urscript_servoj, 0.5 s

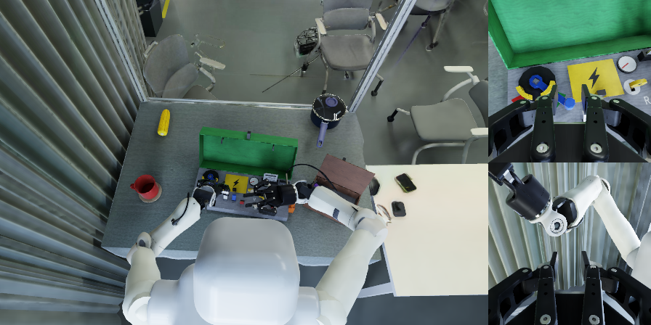R joints -63 -35 95 -78 -130 49 52, 340 -21 312, -24 96 14, -97 -25 2, 34. L joints -29 17 -44 -97 -59 32 -64, 475 102 145, 62 -18 -76, -27 -96 0, 34. Camera -22 -19 1273, 47 2 -88, 5 -100 1
servoj([-1.1040, -0.6072, 1.6500, -1.3570, -2.2677, 0.8577, 0.9022]) # right
rq_move(157) # right
servoj([-0.4975, 0.2981, -0.7649, -1.6946, -1.0312, 0.5502, -1.1250]) # left
rq_move(158) # left

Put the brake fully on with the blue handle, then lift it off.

rq_move(158) # right
servoj([-0.4730, 0.2826, -0.7687, -1.6380, -1.0285, 0.5246, -1.0593]) # left
rq_move(157) # left
